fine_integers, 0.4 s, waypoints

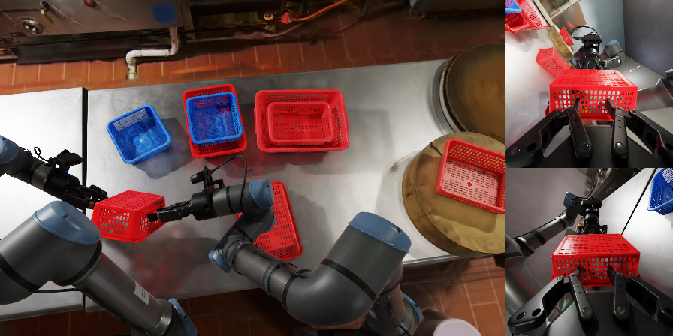R 392 239 235, -10 96 -28, 43 -20 -88, 56. L 423 378 214, -43 -90 -1, -44 20 87, 56. Camera 161 25 1255, 34 -5 -94, -2 -100 4
39245,23862,23496,-17902,-4870,-2179,5622,42283,37839,21409,14024,-7216,504,5589

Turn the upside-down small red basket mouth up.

38844,24142,24641,-17596,-1188,-1270,5638,41820,37720,22130,13858,-3781,-964,5560
